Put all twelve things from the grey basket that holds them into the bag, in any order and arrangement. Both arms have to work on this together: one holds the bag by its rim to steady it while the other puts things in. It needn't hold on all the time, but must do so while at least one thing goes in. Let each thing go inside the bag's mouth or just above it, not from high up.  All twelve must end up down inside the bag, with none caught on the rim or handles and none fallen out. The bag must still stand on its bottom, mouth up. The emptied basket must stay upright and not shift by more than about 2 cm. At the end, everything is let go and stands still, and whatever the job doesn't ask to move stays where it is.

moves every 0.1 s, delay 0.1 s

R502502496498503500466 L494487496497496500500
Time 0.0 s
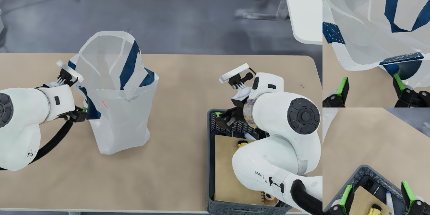C556 R549717398476576561581480556079e600629260 L437722405519578560584518450080e391628268

R504504492496506500466 L488474491494492500500
R504503492496505500469 L489473491495494501500
R505502492496506500478 L490475491494492500500
R506504491495507501487 L489478493491487498500
R504502493497505500500 L492479495493491500500
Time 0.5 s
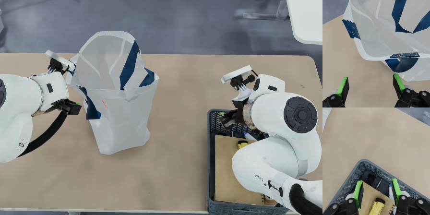C556 R551719395481579558586485549047e599630257 L432712402513583554591512460080e390629260

R503501492497505500500 L494481494493491500500
R506505490495507500500 L493490495491487498500
R507505488494508500500 L493484498488485497500
R506503489494508501500 L497483498488486497500
R506504489494508501500 L498491499489486496500
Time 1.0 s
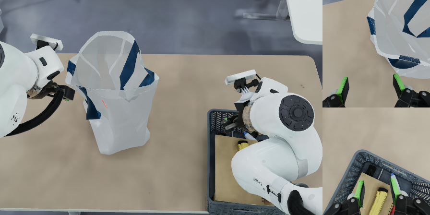C556 R553721390487584553591490540045e597631253 L428703399506591542598503480080e393629258

R506505489494508502500 L498494501489486495500
R506505488495508502500 L499494500489486494500
R506505488495508502500 L500495501489486494500
R506505488494508502500 L501497502490486494500
R506504488494508502500 L501497503490487493500
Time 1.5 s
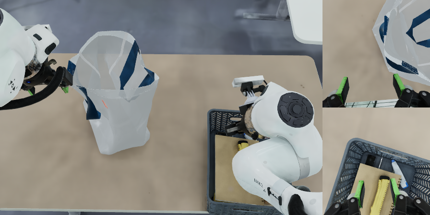C556 R557724385491589545596496527045e596632250 L427700399507597525599491508080e394628265

R506504488494508502500 L501496503490487492500
R506504488495508502500 L501495503491487491500
R506505488495508503500 L502495504492486491500
R506505488495507503500 L503495505492486490500
R506505487494507503500 L503494506492487489500
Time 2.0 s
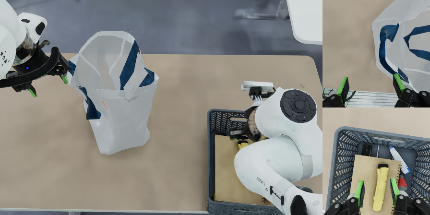C556 R560727379493593537599503512045e596632248 L428699400518598512591479535080e395628274

R506504488494508504500 L503493508493488489500
R506504488495508504500 L503491508494488489500
R505504489496506503500 L504491508495489489500
R504503491497504502500 L503494506497492492500
R503502494498503502500 L502496505498495495500
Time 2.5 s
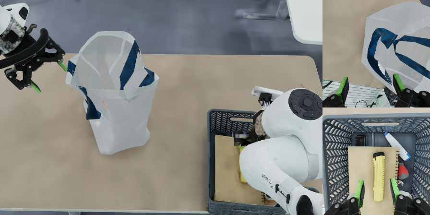C556 R563729373492595529600509499045e596633246 L429695404534594508576467556080e394628279

R503501496498503502500 L503495505498495496500
R502502495498503502500 L502494507498495495500
R502501495498503502500 L502495506498496495500
R503501495498503501500 L503495505499496495500
R502501496 L502496504499497496500
